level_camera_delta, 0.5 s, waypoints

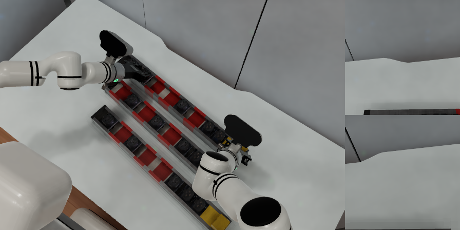R 200 919 297, 36 84 39, 73 0 -68, 32. L -97 917 569, 47 74 48, 73 -1 -69, 35. Camera 990, 0 91 41, 100 0 0

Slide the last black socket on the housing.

R502480496500501500518 L457445454501500501528
